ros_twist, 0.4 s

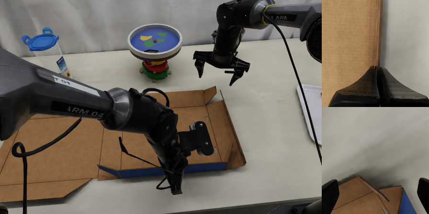R 425 -178 93, 7 -2 -100, -47 -88 -1, 93. L 150 -18 58, 1 -24 -97, -100 1 -2, 2. Camera -49 37 548, 63 -4 -78, -9 -100 -2

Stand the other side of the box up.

right_twist: {linear: {x: 0.002, y: -0.001, z: -0.028}, angular: {x: 0.01, y: 0.04, z: -0.05}}
right_gripper: {position: 0.094}
left_twist: {linear: {x: 0.000, y: 0.000, z: -0.001}, angular: {x: 0.00, y: 0.00, z: 0.00}}
left_gripper: {position: 0.000}
